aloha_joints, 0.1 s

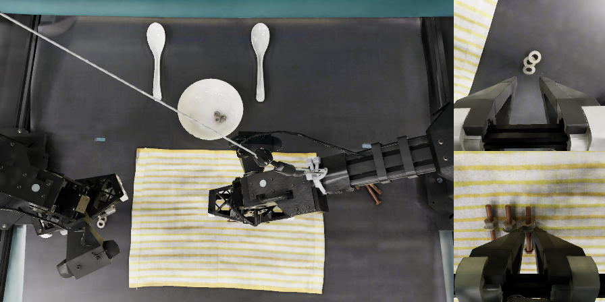R joints 7 28 4 0 58 99, -60 -31 15, 0 -1 -100, -3 -100 1, 6. L joints -18 -12 53 -1 48 46, -68 262 34, -1 0 -100, -45 89 0, 24. Camera -162 6 797, 27 1 -96, 2 -100 -1
[-0.309, -0.201, 0.933, -0.010, 0.836, 0.798, 0.39, 0.129, 0.495, 0.067, -0.001, 1.015, 1.729, 0.10]

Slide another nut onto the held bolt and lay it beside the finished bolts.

[-0.309, -0.201, 0.933, -0.010, 0.836, 0.798, 0.41, 0.125, 0.496, 0.069, 0.008, 1.014, 1.720, 0.31]
